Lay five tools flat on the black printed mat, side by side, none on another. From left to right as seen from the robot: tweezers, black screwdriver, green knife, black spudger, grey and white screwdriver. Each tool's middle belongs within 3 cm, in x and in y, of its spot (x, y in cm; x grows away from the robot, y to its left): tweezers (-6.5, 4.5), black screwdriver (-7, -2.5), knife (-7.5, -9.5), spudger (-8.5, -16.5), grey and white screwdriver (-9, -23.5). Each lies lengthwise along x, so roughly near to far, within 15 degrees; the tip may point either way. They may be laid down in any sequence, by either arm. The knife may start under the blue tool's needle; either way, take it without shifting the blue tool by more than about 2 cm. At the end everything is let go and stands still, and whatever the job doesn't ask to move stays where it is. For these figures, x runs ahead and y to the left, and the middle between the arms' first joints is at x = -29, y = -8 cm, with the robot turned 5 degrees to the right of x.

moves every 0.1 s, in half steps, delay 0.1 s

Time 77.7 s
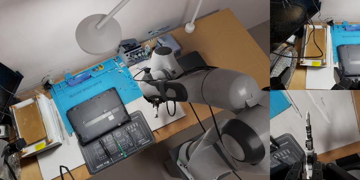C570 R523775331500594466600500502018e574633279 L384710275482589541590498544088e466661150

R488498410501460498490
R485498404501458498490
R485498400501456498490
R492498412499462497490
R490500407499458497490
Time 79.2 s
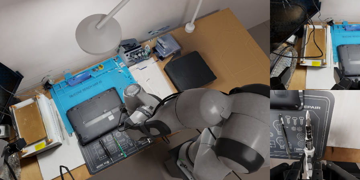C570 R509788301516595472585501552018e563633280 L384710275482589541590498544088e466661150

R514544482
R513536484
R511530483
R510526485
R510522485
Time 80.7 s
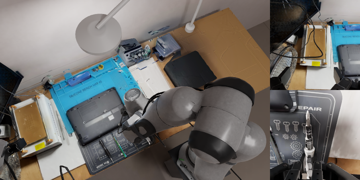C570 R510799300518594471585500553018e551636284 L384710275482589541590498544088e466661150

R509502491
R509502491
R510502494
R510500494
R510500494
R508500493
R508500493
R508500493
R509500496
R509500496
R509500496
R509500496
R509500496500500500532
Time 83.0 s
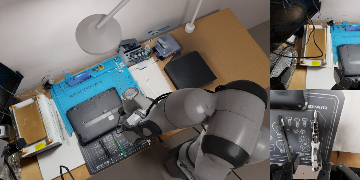C570 R506791299516595472585502553043e558634281 L384710275482589541590498544088e466661150

R437466487528504510485
R429484492532504512494
R432494496532504512500
R426498495532506512500
R420502494532506512500
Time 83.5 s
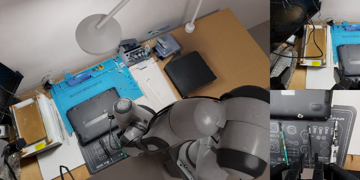C570 R492785297507599488586501551023e562633277 L384710275482589541590498544088e466661150

R421506495530506511500
R412508495530506511500
R405508496532506512500
R409508497528506512500
R404510497529506513500
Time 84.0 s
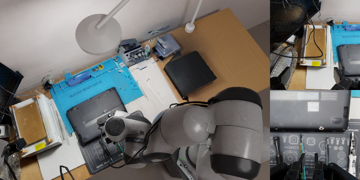C570 R477785295498600507587499549023e556634276 L384710275482589541590498544088e466661150

R401510500528508515500
R404510502527508514500
R401510500527508514500
R396510495528506515500
R403510496529506513500
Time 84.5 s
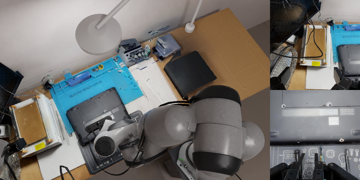C570 R459785293488596525589499546023e545637278 L384710275482589541590498544088e466661150

R400508497531506514500
R397508503533508515500
R400506506533508515500
R395506506535506516500
R392506504535506516500
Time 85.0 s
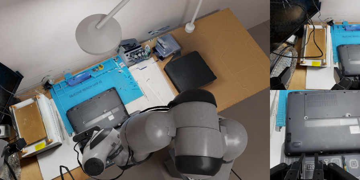C570 R443786291481589541590499543023e533642276 L384710275482589541590498544088e466661150

R398506505533506515500
R394510501530506516500
R394514499527504514500
R402516501523504512500
R412520499518502509500
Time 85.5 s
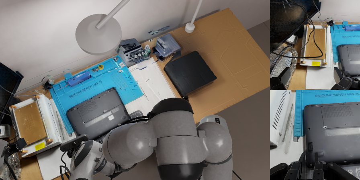C570 R429787289477581554592499540023e523648273 L384710275482589541590498544088e466661150

R423520500514500507500
R434516501511500506500
R448510504508500506500
R454506505508500506500
R461504505507500504500
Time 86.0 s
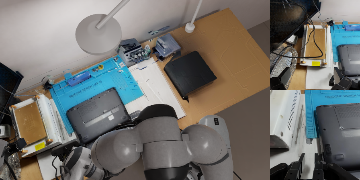C570 R419791287476579557592499540023e515655271 L384710275482589541590498544088e466661150

R464504504507500504500
R469502504507500504500
R471502503507500504500
R473502504508500502500
R477500506508500502500
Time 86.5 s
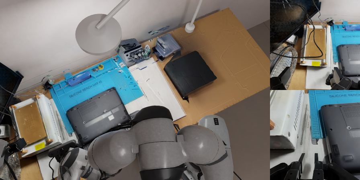C570 R415793286475579557592500540023e512658271 L384710275482589541590498544088e466661150

R478500507506500501500
R479500505505500503500
R483498507
R487498507506500501500
R487496507506500501500
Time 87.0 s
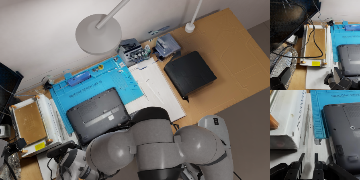C570 R413794285475578557592500540023e511659270 L384710275482589541590498544088e466661150

R489496508506500501500
R489494508
R491494509
R491494509
R491494509
R491494509
R491494509
R491496504
R494498503
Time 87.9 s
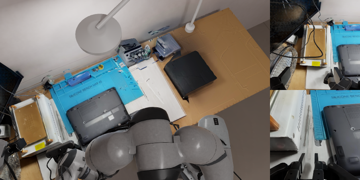C570 R412793286475577558592500539023e511659270 L384710275482589541590498544088e466661150

R495500502
R496500503
R496498503
R496498503
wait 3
R494508508502500501500
R492518511
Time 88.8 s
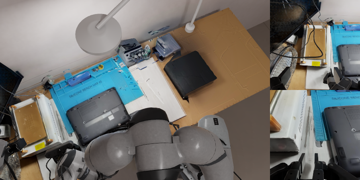C570 R412793286475577559592499539023e510660270 L384710275482589541590498544088e466661150

R494520512499504502500
R493522514
R491520513
R492520511
R493516510
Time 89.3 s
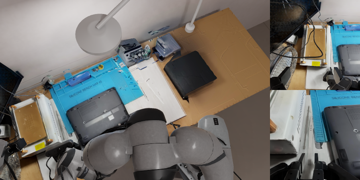C570 R411796288476576560592498539023e508662270 L384710275482589541590498544088e466661150

R493514505
R495512502
R496512500
R496510500
R496510498
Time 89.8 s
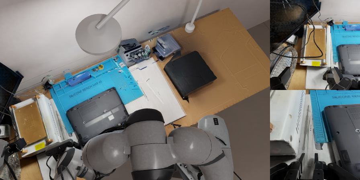C570 R411798289476576561592498538023e507664270 L384710275482589541590498544088e466661150

R496510498
R496510498
R496512498
R496512498
R496510498
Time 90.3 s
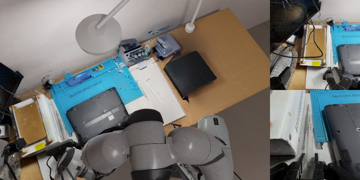C570 R410799290477576561592498538023e507664270 L384710275482589541590498544088e466661150

R496508498
R498508499
R498508499
R498508499
R499508497
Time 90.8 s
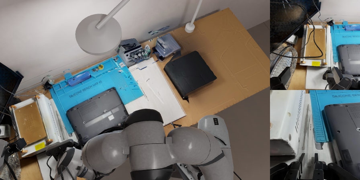C570 R410799290476576561593499538023e507664270 L384710275482589541590498544088e466661150

R499508497
R499508497
R499508497
R501508498
R504508497
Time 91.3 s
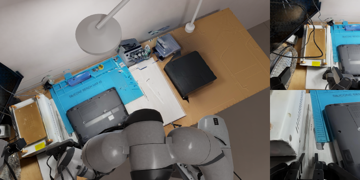C570 R410799290475576560593500538023e507664270 L384710275482589541590498544088e466661150

R504508497
R504508497
R504508497498498499478
R504508497498498499478
R504508497498500499480
R505508498499500497489
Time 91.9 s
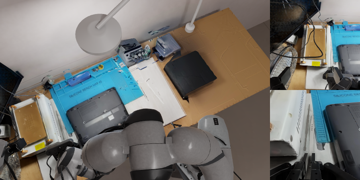C570 R409799290475576560592500538009e507664270 L384710275482589541590498544088e466661150

R506506497499500497494
R508506497499500497494
R507506499499500497494
R508506497
R508506497
R508506497
R508506497
R508506497
R507506499
R507506499
R507506499
R507506499
R507506499
R507506499
R507506499
R507506499
R507506499
R507506499
R507506499
R507506499
R512490495
R518474491
R528454490
R540434489
R565414493498498499495
R585396502500494500495
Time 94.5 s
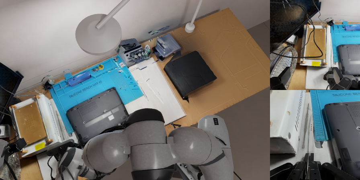C570 R412797288475577559592500539006e510661270 L384710275482589541590498544088e466661150

R604404509500488500495
R614416515502484501495
R611432520504480502495
R609444507503482504495
R607450493502482505495
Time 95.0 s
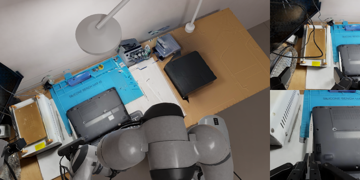C570 R427791288472578556588498547006e520651271 L384710275482589541590498544088e466661150

R597452483501484507495
R582454464503490508495
R570456444503496508495
R555458434504498509495
R548460426504500509495
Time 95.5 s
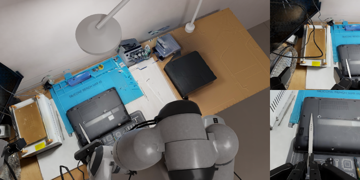C570 R445790280468579552584498554006e530644270 L384710275482589541590498544088e466661150

R547462428507502508495
R543462435507504508495
R544468433508506506495
R541472435508506506494
R537476443508506506494
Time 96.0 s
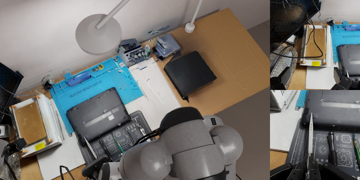C570 R453791264467579551583499555006e532643265 L384710275482589541590498544088e466661150

R525488457507506508494
R514498473507506508494
R503506486508506506494
R496504495508506506494
R487502500508504506494
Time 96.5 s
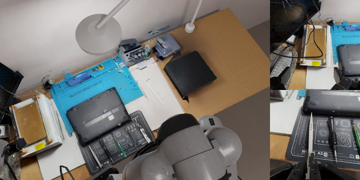C570 R458794257467579551584499555006e532644262 L384710275482589541590498544088e466661150

R479498501507504508494
R475496500507502508494
R472492501509502509494
R472492501509502509494
R473494500507500508494
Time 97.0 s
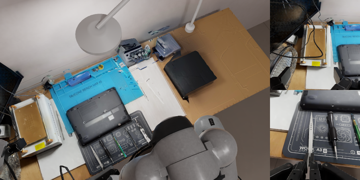C570 R458798256469579552584498554007e529646261 L384710275482589541590498544088e466661150

R475496500507500508494
R478498500505500507494
R479496501505500507494
R481494501505500507494
R481494501505500507494
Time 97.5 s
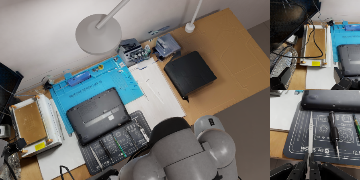C570 R457799256468579553584498554006e528646260 L384710275482589541590498544088e466661150

R481494501505502507494
R481494501505502507494
R481494501505502507495
R483494502505500507495
R483494502505500507495
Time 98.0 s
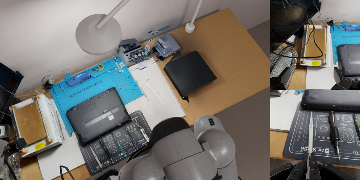C570 R457799256468579553584499554006e527646260 L384710275482589541590498544088e466661150

R483494502505500507495
R484494501505500507494
R484494501505502507495
R484494501505502507495
R484494501506500505494
R483494502506500505532
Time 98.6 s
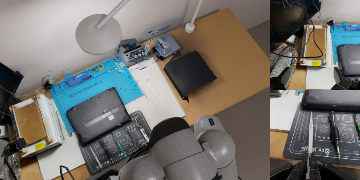C570 R457799256468579553584499554006e527647260 L384710275482589541590498544088e466661150

R483492502506500505532
R485494503506500505530
R488492505506502505521
R487474507506502505512
R486452509505502507500
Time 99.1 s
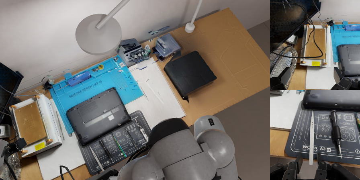C570 R457799255467579552584499554036e527647260 L384710275482589541590498544088e466661150

R490420515505502507500
R493388521505502507500
R507372535492502498513
R522364548481502490513
R537372562469500482510
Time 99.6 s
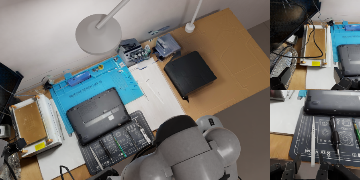C570 R456790256470582549585499553049e536642263 L384710275482589541590498544088e466661150

R549378575461500480500
R554392578461500480500
R558402571462498482500
R553418555471498487500
R548432538476496490500
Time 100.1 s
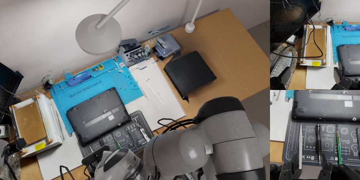C570 R462776268484594530585498552051e554634270 L384710275482589541590498544088e466661150

R539448525483496493500
R535458516485498494500
R529466509489498494500
R527470505493498496500
R522474500
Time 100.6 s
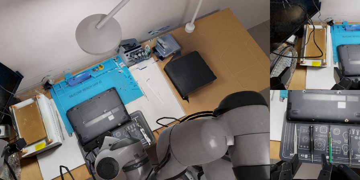C570 R465771273488597519585501553051e565633273 L384710275482589541590498544088e466661150

R522476498
R521478495
R520478497
R520478497
R517478498
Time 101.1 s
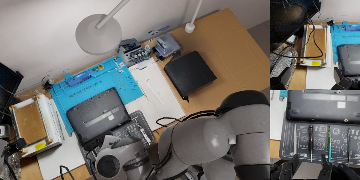C570 R466770273488598518584501554051e566633273 L384710275482589541590498544088e466661150

R517478498
R517478498
R517478498
R517478498
R517478498
R513482500
R509490500
R506496501
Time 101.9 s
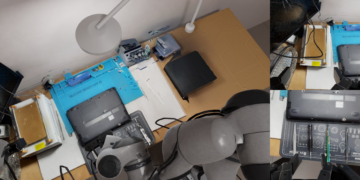C570 R468767273488598518584501554051e569633274 L384710275482589541590498544088e466661150

R504500502
hold
hold
hold
hold
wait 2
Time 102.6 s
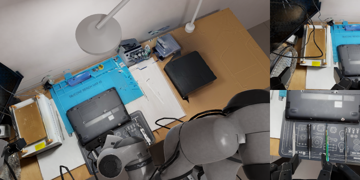C570 R468767273488598518584500554051e570633274 L384710275482589541590498544088e466661150

hold
hold
hold
hold
hold
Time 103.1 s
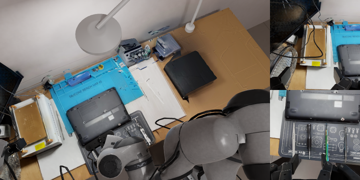C570 R468767273489598518584500554051e570633274 L384710275482589541590498544088e466661150

hold
hold
hold
hold
hold
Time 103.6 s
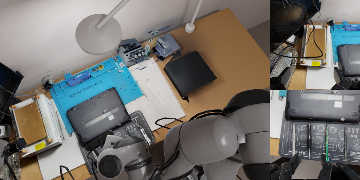C570 R468767273488598518584500554051e570633274 L384710275482589541590498544088e466661150

done
